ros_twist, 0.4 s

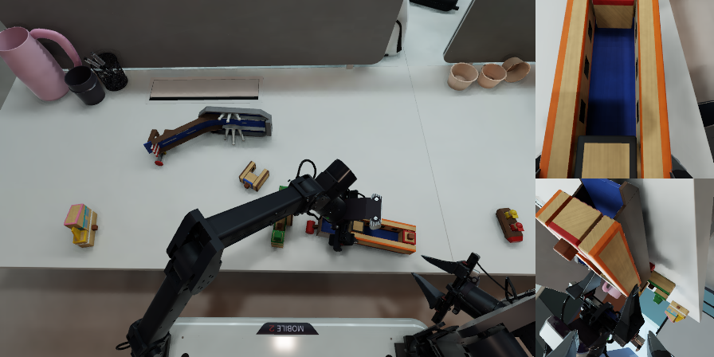R 167 -304 102, 68 63 -38, -70 39 -59, 45. L 273 -176 71, -12 -61 -78, -98 19 0, 67. Camera 2 7 865, 46 4 -89, 1 -100 -4

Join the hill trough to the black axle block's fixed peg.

right_twist: {linear: {x: 0.000, y: 0.000, z: 0.000}, angular: {x: 0.00, y: 0.00, z: 0.00}}
right_gripper: {position: 0.046}
left_twist: {linear: {x: 0.005, y: -0.005, z: -0.005}, angular: {x: 0.01, y: 0.05, z: 0.11}}
left_gripper: {position: 0.026}
